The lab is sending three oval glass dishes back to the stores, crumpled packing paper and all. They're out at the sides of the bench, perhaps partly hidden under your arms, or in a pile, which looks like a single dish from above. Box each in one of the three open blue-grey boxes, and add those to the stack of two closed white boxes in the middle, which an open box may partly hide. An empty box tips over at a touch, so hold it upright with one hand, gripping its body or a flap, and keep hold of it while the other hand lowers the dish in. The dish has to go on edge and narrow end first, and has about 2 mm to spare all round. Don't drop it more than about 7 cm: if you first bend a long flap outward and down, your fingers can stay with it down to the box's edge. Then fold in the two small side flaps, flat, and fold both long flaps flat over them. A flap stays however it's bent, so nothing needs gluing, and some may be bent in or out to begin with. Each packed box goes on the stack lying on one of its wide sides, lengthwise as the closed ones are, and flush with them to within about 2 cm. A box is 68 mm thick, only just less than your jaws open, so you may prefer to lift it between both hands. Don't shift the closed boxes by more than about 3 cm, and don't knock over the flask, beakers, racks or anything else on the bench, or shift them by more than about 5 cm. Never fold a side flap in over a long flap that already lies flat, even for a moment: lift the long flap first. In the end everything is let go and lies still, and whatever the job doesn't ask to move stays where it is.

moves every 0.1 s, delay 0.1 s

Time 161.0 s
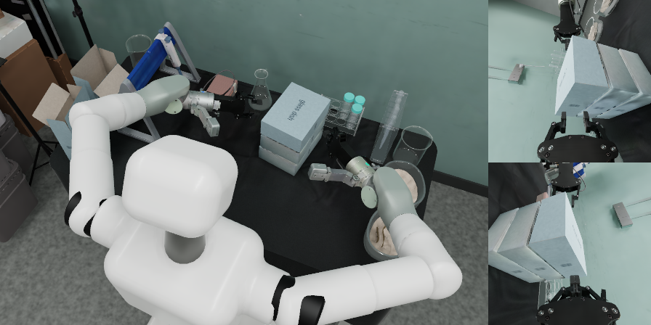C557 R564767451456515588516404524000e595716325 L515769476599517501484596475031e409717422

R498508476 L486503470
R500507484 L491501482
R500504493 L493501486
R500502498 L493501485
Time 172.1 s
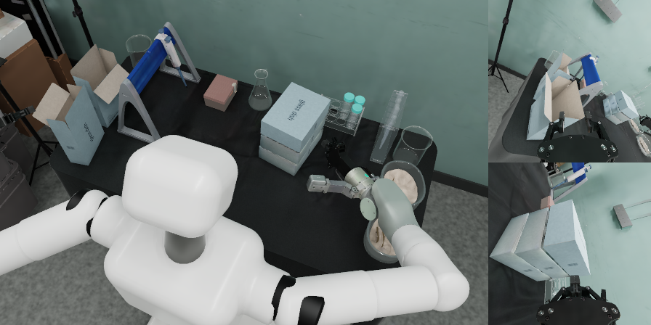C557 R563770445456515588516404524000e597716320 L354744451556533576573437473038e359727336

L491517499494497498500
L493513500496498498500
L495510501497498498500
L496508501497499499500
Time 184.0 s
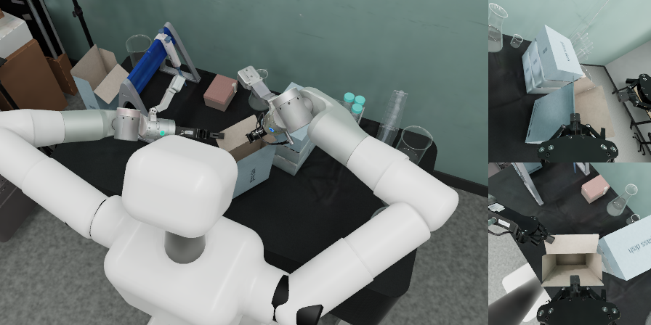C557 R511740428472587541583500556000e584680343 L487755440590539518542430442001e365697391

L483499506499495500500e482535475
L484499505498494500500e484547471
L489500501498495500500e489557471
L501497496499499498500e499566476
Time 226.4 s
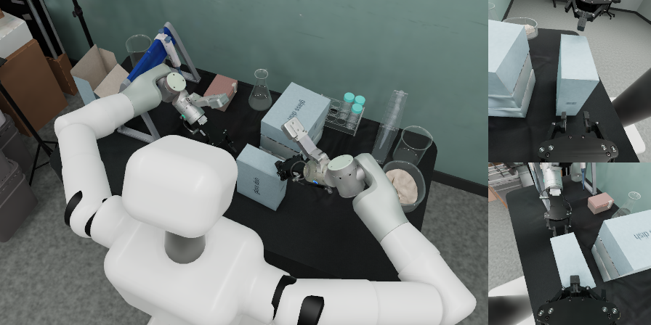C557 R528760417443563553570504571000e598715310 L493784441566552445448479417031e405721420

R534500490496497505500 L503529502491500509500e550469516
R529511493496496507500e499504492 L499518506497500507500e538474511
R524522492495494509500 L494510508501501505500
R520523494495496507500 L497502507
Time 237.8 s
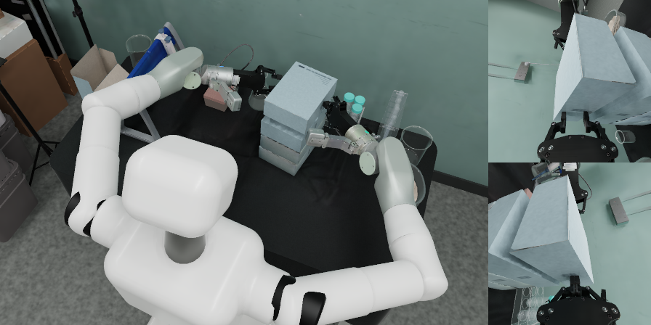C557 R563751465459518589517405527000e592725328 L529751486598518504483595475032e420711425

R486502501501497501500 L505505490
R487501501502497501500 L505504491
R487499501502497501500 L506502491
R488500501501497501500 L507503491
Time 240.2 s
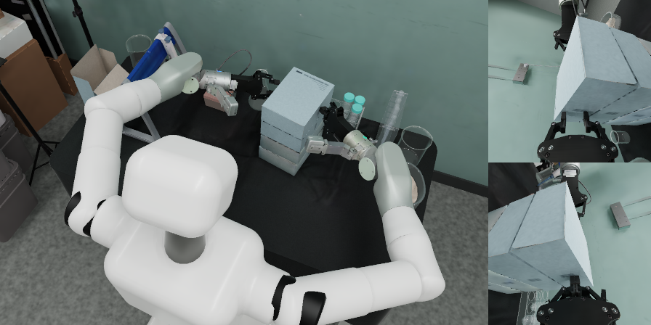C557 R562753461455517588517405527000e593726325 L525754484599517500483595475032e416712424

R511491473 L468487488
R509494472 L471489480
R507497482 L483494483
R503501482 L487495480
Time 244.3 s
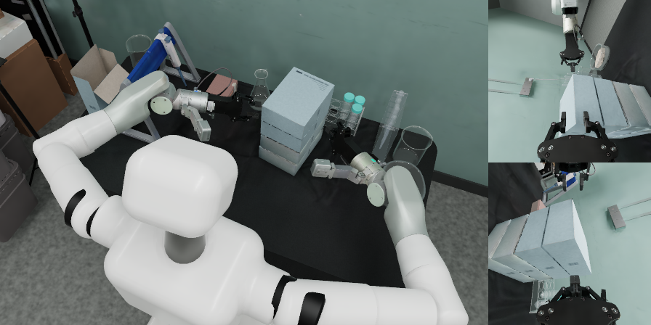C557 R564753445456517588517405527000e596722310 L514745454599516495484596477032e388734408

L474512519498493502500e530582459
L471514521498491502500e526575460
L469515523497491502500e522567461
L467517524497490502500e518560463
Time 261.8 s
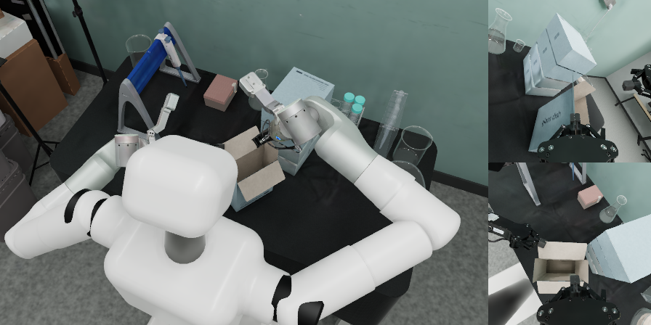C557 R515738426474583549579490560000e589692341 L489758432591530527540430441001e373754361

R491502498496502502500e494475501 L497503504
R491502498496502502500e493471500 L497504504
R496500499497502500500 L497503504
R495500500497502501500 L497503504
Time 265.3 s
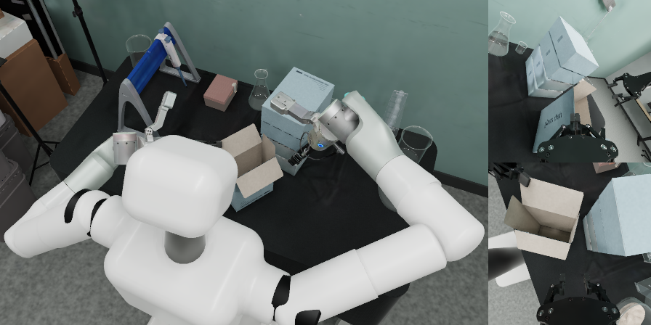C557 R542753419475592529565494576034e591679329 L487759435592529527540430441001e373754362

R529510496499494496500
R537513496499494496500
R524508497499496498500
R524508498499496497500
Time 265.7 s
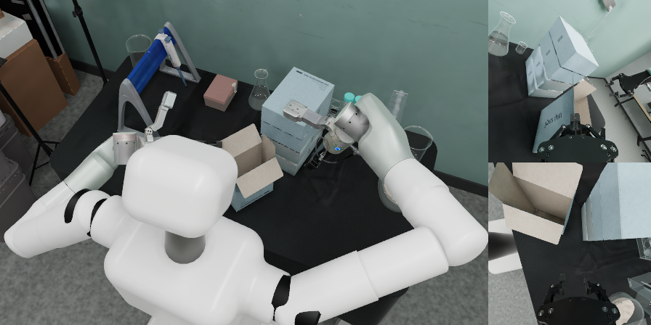C557 R552757418477594525557492582034e591679327 L487759435592529527540430441001e373754362

R529510497499493496500
R536513496499494496500
R524508497499497498500
R523508497499497498500
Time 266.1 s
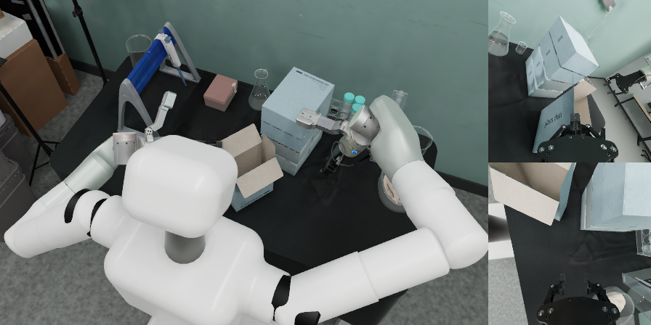C557 R563761416479595522550491586034e591679327 L487759435592529527540430441001e373754362

R529511496499493496500
R536514495498493496500e504511498
R523510497499497498500e504511498
R522510497499497499500
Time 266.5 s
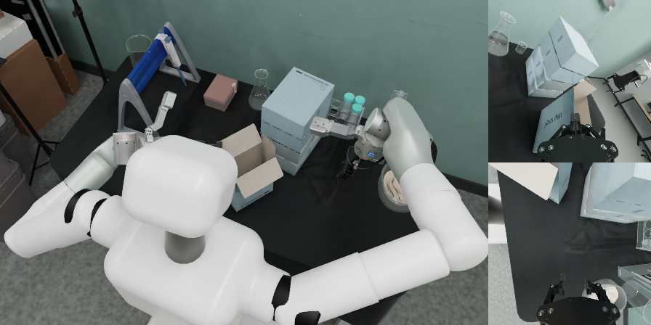C557 R574765415482597519541490591034e592681326 L487759435592529527540430441001e373754362

R528512496499493497500
R536515495498493495500
R522511496499496497500
R522510497499496498500
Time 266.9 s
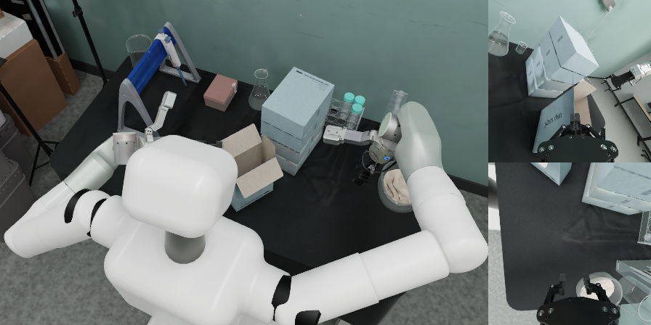C557 R585769414485598516532490594034e593683327 L487759435592529527540430441001e373754362

R529512496499493497500
R536515494498494496500
R521511496498496497500e502511502
R522511496498496497500e502512503
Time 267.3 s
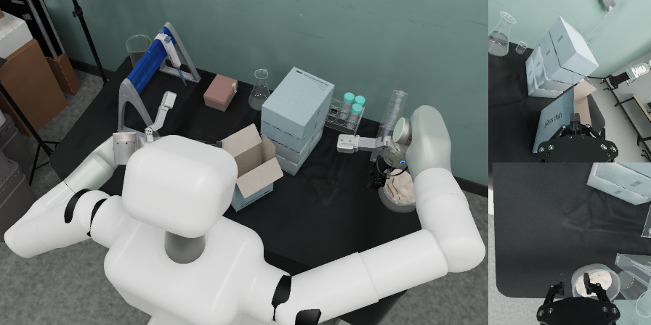C557 R596773412489599513523490597034e593685328 L487759435592529527540430441001e373754362

R527512496499494498500
R535515494498493496500
R522511496499496497500
R521511497499496497500
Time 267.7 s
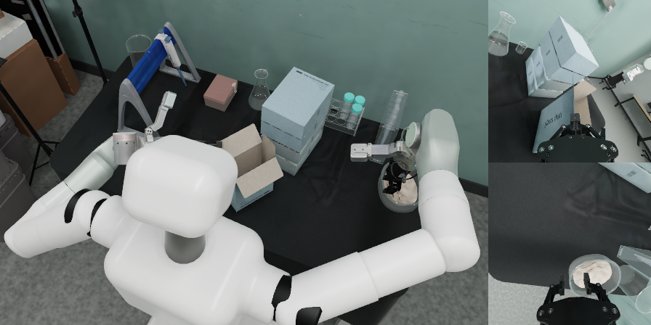C557 R607777411492599510514491599034e593689331 L487759435592529527540430441001e373754362

R528513496498493497500
R533514495498494496500
R522511496498496497500
R517509497499496498500
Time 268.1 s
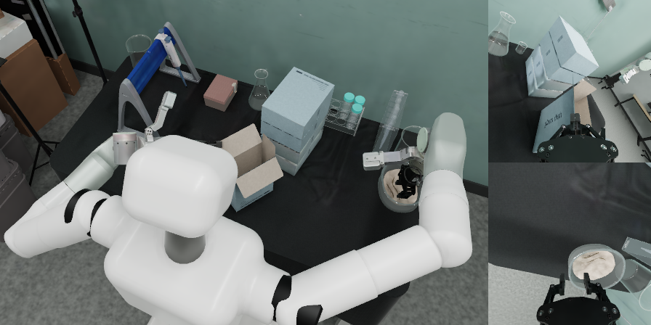C557 R617781410495600508505492600034e593692334 L487759435592529527540430441001e373754362

R517509497499496498500
R517509497499497498500
R513507498499497498500
R510506498
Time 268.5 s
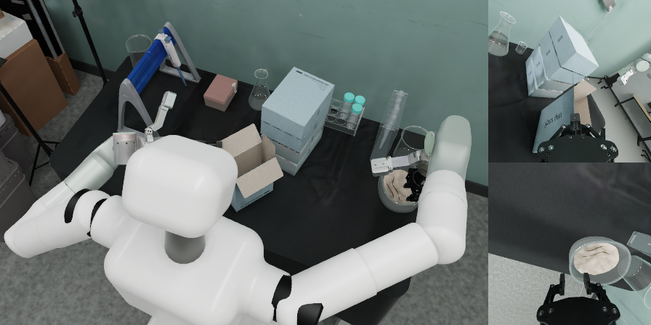C557 R623783409498600507499493600034e592694336 L487759435592529527540430441001e373754362

R508505498500499499500e501508501
R507505498500498499500
R506504499
R508504498499499499500
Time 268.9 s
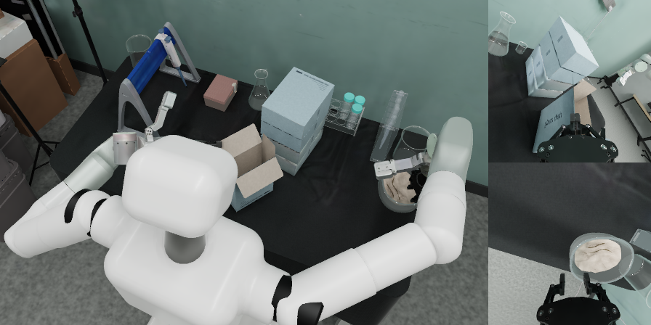C557 R627785408499600506497494600034e592696337 L487759435592529527540430441001e373754362

R507504499
R503503499
R501502499
hold
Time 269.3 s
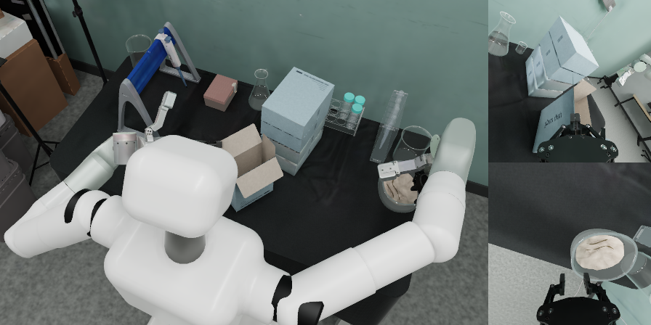C557 R628785408500600506496494600034e591698339 L487759435592529527540430441001e373754362

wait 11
R502514502500497500495
R504526504500495500495
R502521501
R501519500
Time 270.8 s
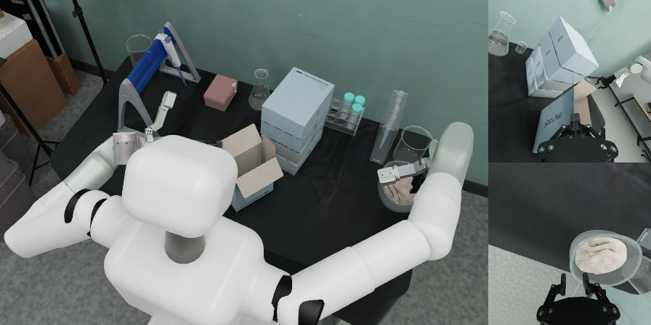C557 R629792409499600506492494599030e590701341 L487759435592529527540430441001e373754362

R502519502500498500500
R501520500
R500513500
R500510500
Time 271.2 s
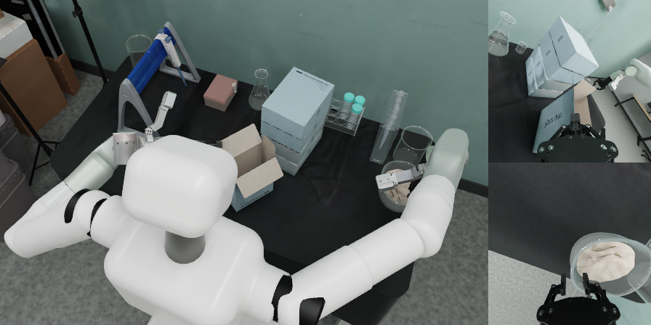C557 R630799409499600506490494599030e589706344 L487759435592529527540430441001e373754362

R500509500
R499509500
R500508500
R500508500
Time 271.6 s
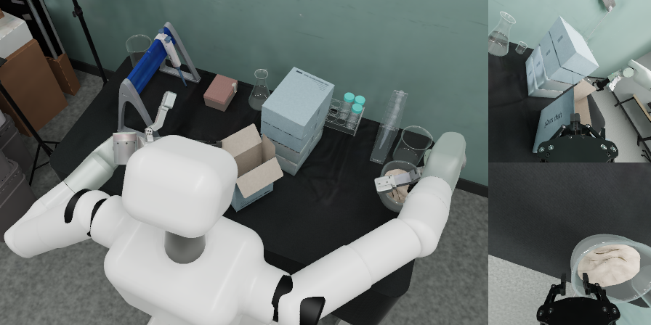C557 R630802409499600506490494599030e588708345 L487759435592529527540430441001e373754362

R500508500
R499508500
R500505500
R500502500500499500470
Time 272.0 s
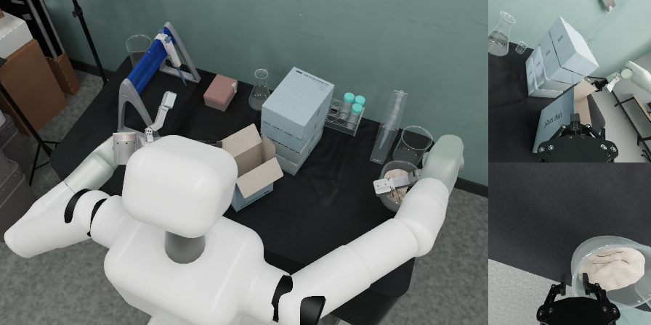C557 R630805409499600506490494599030e587710346 L487759435592529527540430441001e373754362

R500500500500500500470
R500500500500500500482
R500500501500500500491
R500500500500500499491
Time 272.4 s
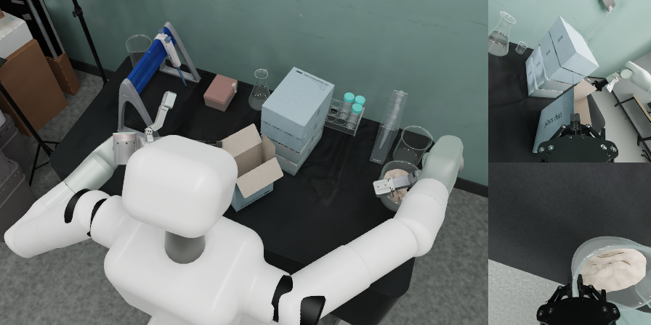C557 R630805409499600506490494599009e587710346 L487759435592529527540430441001e373754362

R500500500500500500491
hold
hold
hold
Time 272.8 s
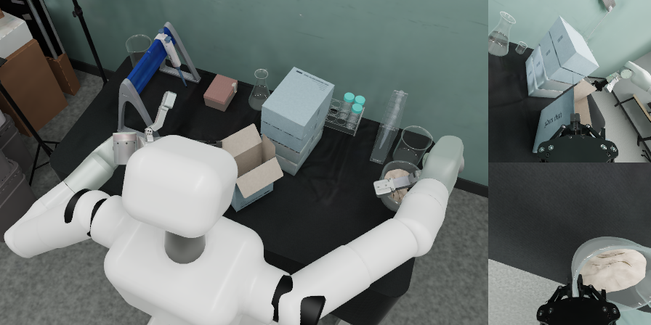C557 R630805409499600506490494599009e587710346 L487759435592529527540430441001e373754362

hold
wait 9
R497488494500504504491
R493477487501508507491
R495469485502511509491
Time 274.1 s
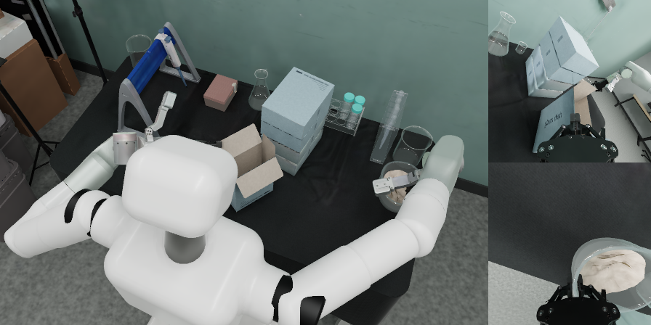C557 R627802406494600504494495600009e589708343 L487759435592529527540430441001e373754362

R496465487503511510491
R491464495503511510491
R485464500503512510491
R478461509504513511491
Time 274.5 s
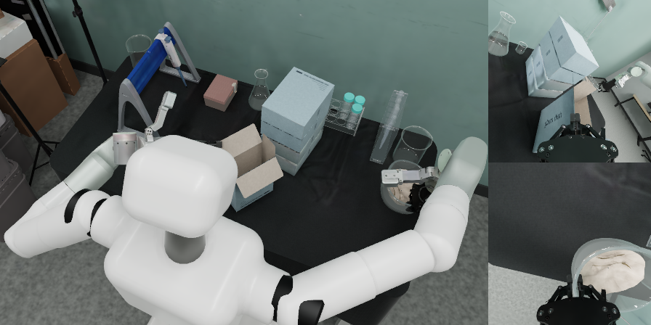C557 R620788403478597509515494599009e594701333 L487759435592529527540430441001e373754362

R473459513504513513491
R471458515504513513491
R471459515503514512491
R470459515503514512491e501481488
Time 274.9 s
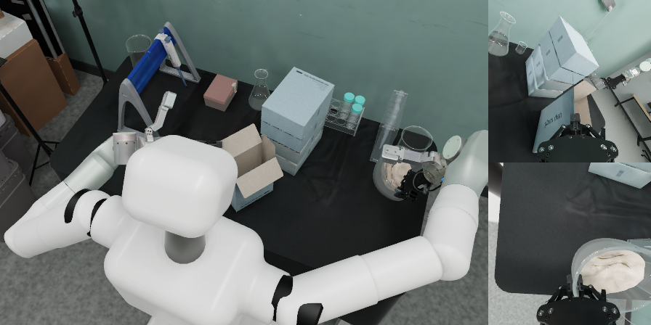C557 R609775407465592516533496594009e595696329 L487759435592529527540430441001e373754362

R470458516504513513491e501481488
R472458515503513512491
R471459514503514512491
R470458515504513513491
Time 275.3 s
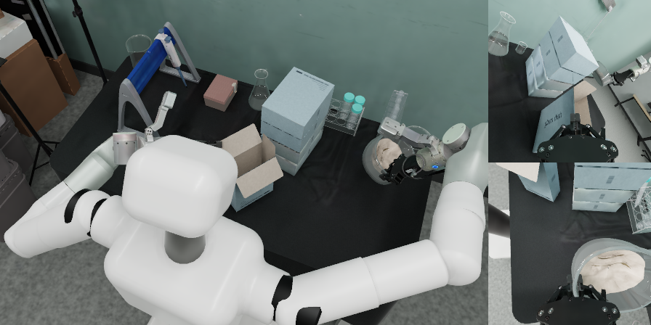C557 R596760413453584527552502585009e596691324 L487759435592529527540430441001e373754362

R469457515504513513491
R469458515503513512491
R468459513503512513491
R466460512503512513491
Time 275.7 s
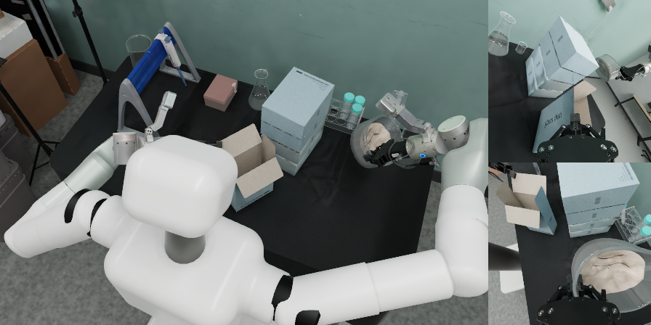C557 R582745419444574538566512574009e596689318 L487759435592529527540430441001e373754362

R464462510502512513491
R461464508501511514491
R459465507501510514491
R463471505500508512491
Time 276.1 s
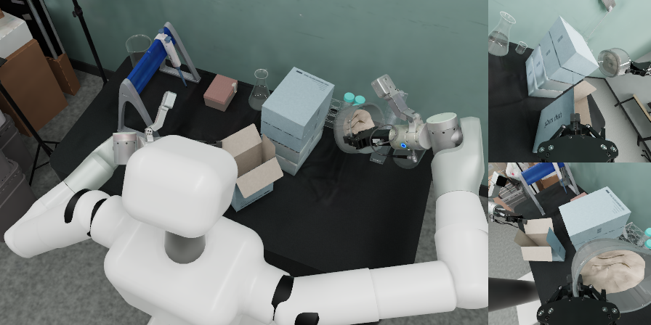C557 R566732423439562549575526561009e597689313 L487759435592529527540430441001e373754362

R467475503500506511491
R470478503500506510491
R470480502500506510491
R468482501499505510491
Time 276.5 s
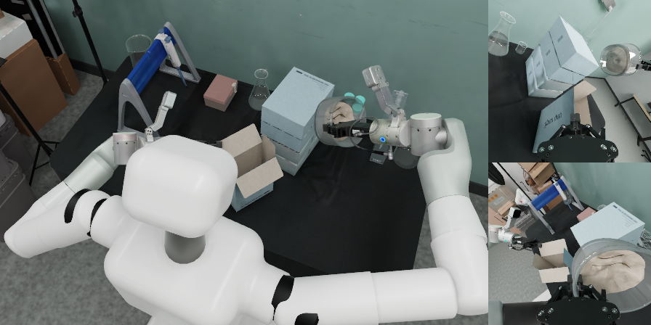C557 R553724425435553554575539553009e597690310 L487759435592529527540430441001e373754362

R467482500499505511491
R480488499500503506491
R481488499500503506491
R475484502499505509491
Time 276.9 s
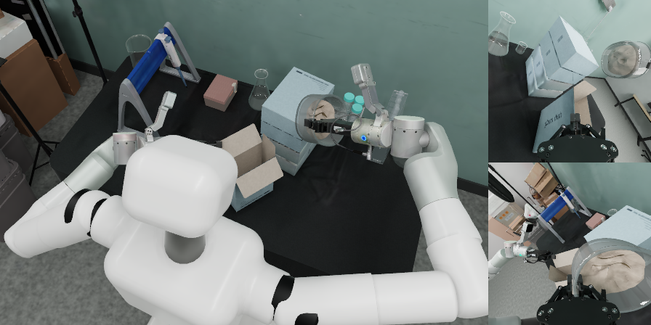C557 R543720425433547557574549547009e598691309 L487759435592529527540430441001e373754362

R466481500499504511491
R479487500500503506491
R478488500500504507491e501506499
R472484502499506512491e501507499
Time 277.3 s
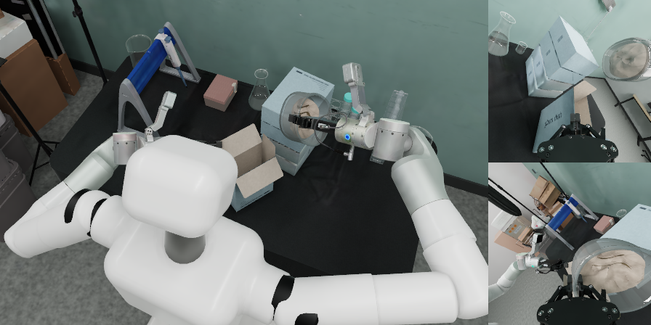C557 R532715425432541561570558540009e598691309 L487759435592529527540430441001e373754362

R473487498499504511491
R478491498498505511491
R476489499498507515491
R478493497498508516491
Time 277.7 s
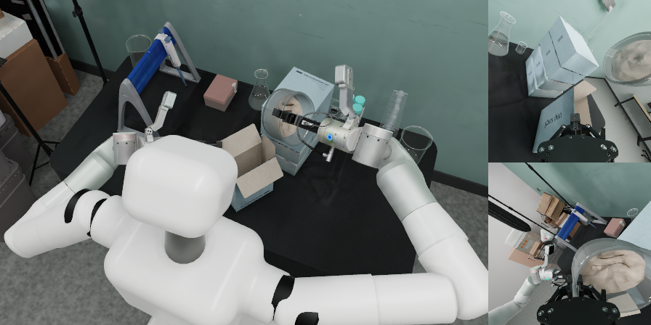C557 R521711425430530565561572533009e598696309 L487759435592529527540430441001e373754362

R484498496497508516491
R489502496496508518491
R491504497495510522491e490593499
R492507496494512524491e484589495
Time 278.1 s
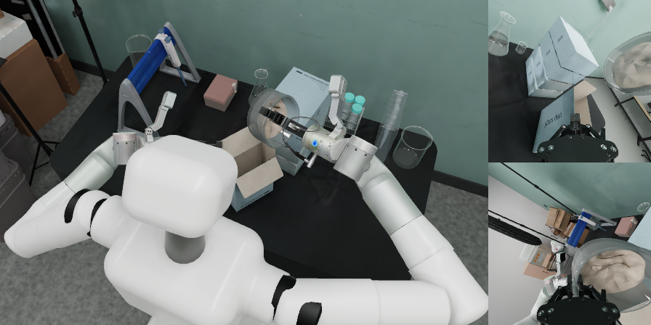C557 R515710424432520570551582526009e598712309 L487759435592529527540430441001e373754362

R491507495493512526491e480579491
R496507495495509519491e483555491
R495507495496506516491
R494503497497506513491
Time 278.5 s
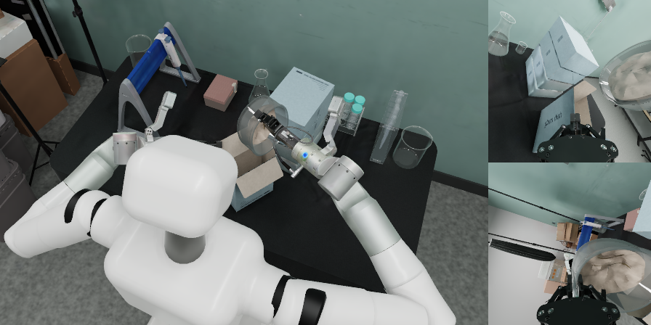C557 R513713423438508578531594515009e593732308 L487759435592529527540430441001e373754362

R492501496498504511491
R491499496499504510491e487525498
R492499497498505511491e484530499
R491499496498504512491
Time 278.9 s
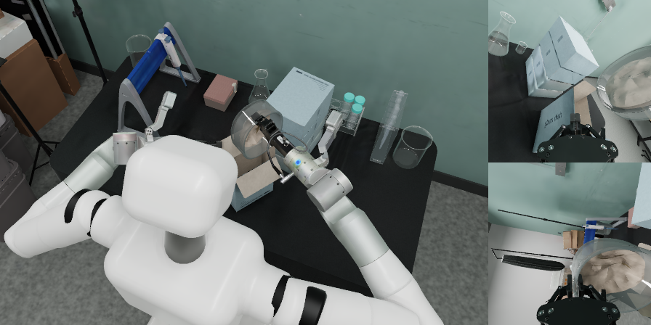C557 R510714422443503582518598509009e589740306 L487759435592529527540430441001e373754362

R494499497499502508491
R497497498501501503491e491514500
R499496499e493511501
R499496499
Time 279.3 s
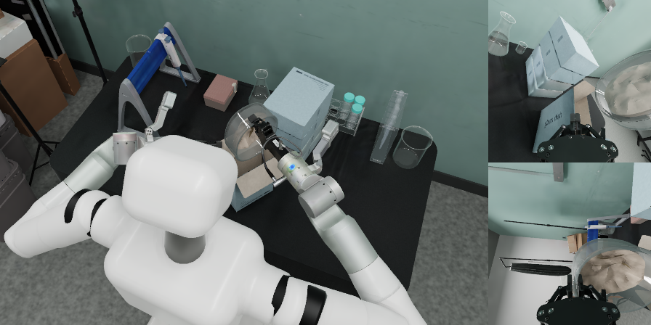C557 R509714422445500584512599508009e586746306 L487759435592529527540430441001e373754362

R500497499
R500496499
R500497500
R500498500
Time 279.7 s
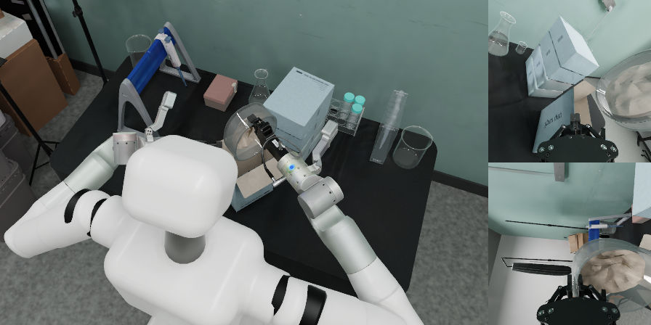C557 R508714422445499584511599508009e585746305 L487759435592529527540430441001e373754362

hold
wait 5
R499513500502501499491
R498527500504503498491
R497537499502503498491e487515482
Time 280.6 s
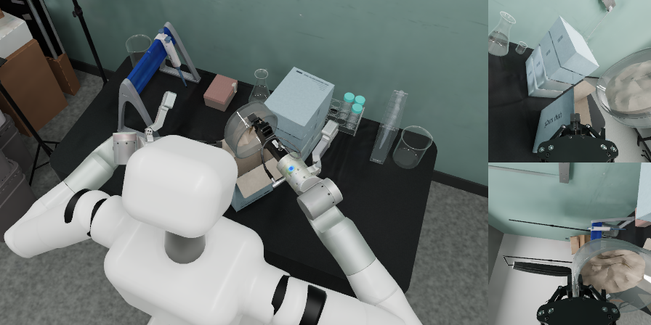C557 R508716422447495585514598514009e584748304 L487759435592529527540430441001e373754362

R498537499501503499491e487514483
R499528499
R499524499498500500491
R500521500496500498491
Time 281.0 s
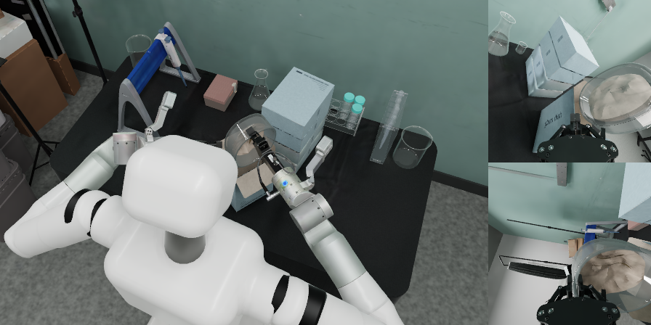C557 R507727421449495586515598515009e581751299 L487759435592529527540430441001e373754362

R500520501494500497491
R498520504494500496491
R496519507494500496491
R496522506495500497491
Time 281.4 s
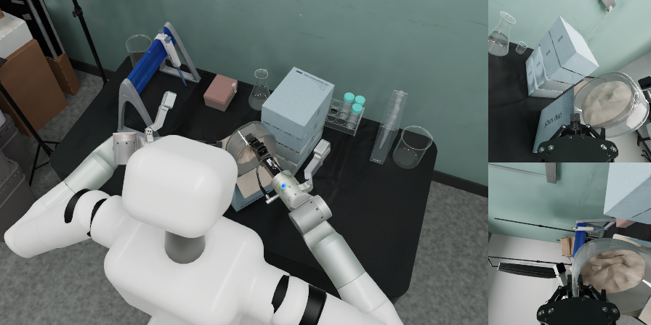C557 R507736423449504586520598507009e581751299 L487759435592529527540430441001e373754362

R497524504497500498491
R499531501
R499533499e492507491
R499525499e493506493
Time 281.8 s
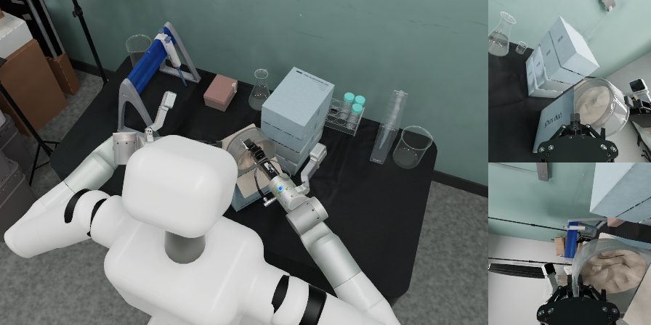C557 R506747424449507586522597505009e579753299 L487759435592529527540430441001e373754362

R499520499
R500517499
R500520499
R499516499
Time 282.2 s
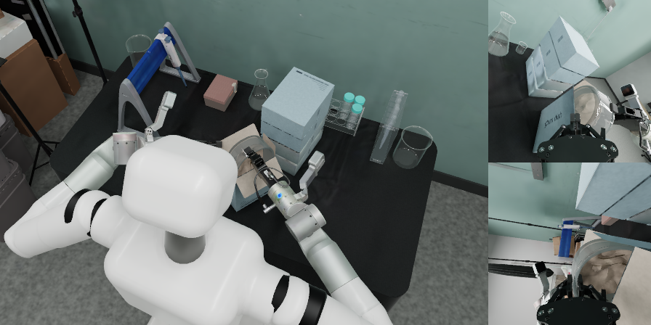C557 R507752424449507586522597505009e578754297 L487759435592529527540430441001e373754362

R499513500
R499511500
R499510499
R499509499
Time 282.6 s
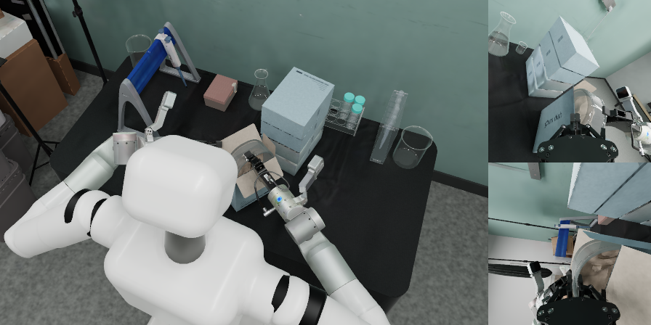C557 R507756424449507586522597505009e577755296 L487759435592529527540430441001e373754362

R499509499
R499509500
R499507499
R499503499
